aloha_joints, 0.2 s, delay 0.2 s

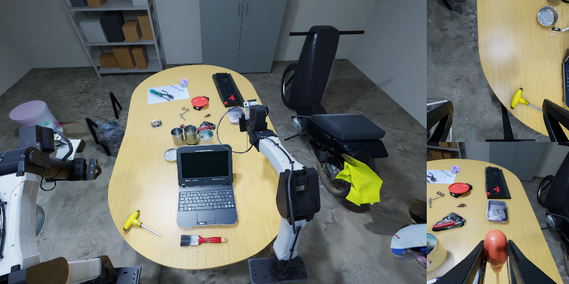R joints 7 107 90 -5 6 -4, 572 -260 275, 93 0 -37, 5 -99 11, 25. L joints 13 77 99 -84 6 12, 274 358 318, 48 1 -88, 0 -100 -1, 98. Camera -110 -66 873, 67 -3 -75, -5 -100 0
[0.236, 1.337, 1.728, -1.470, 0.102, 0.206, 1.00, 0.119, 1.875, 1.572, -0.081, 0.108, -0.077, 0.26]

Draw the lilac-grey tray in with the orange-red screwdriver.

[0.236, 1.337, 1.728, -1.470, 0.102, 0.206, 1.00, 0.121, 1.861, 1.564, -0.024, 0.111, -0.079, 0.00]
